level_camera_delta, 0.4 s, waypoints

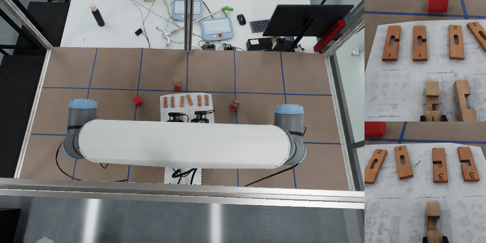R 118 1604 533, -3 84 55, 100 1 4, 22. L -64 1609 525, 0 84 55, 100 0 0, 24. Camera 1635, -1 95 30, 100 1 0

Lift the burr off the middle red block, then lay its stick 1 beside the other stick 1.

R500455501500500500507 L500455501499500500504
